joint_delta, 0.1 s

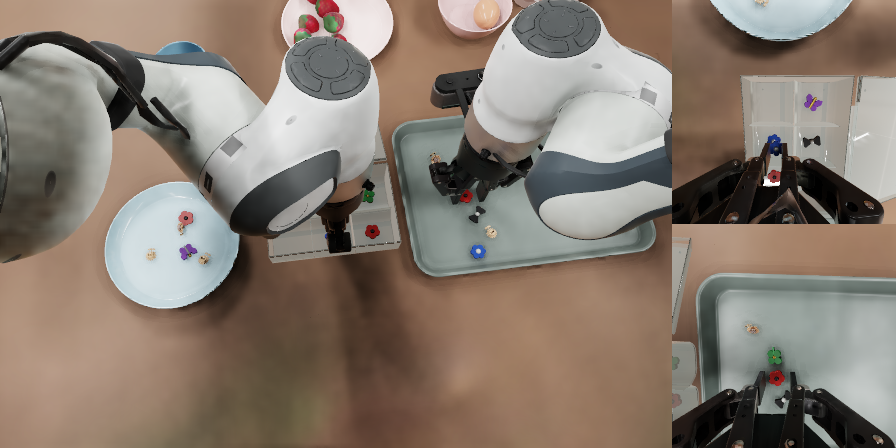R joints 25 30 15 -124 -17 153 51, 416 -152 19, 0 0 -100, 3 -100 0, 35. L joints -44 34 -8 -112 9 145 -147, 384 46 37, 0 0 -100, 100 0 0, 18. Camera 110 74 750, 36 -4 -93, -13 -99 -1

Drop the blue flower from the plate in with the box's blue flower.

R500500500500500500500501 L499492500494500499500482
